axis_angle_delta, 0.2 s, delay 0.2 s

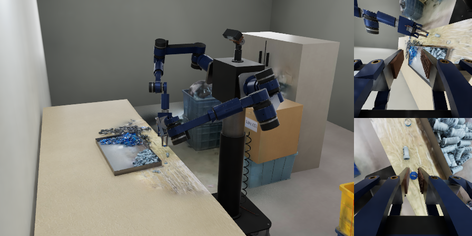R 412 25 54, 12 31 -94, 93 -38 0, 16. L 509 247 250, -12 -89 -44, -17 45 -88, 33. Camera 945 1672 843, -33 -88 -34, -94 35 0

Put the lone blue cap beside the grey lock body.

right position: 0.1 0.0 -1.1; rotation: 0.16 0.61 -0.78 0.5; gripper: 1.0
left position: 0.2 0.1 0.0; rotation: -0.14 -0.82 -0.55 0.4; gripper: 3.4
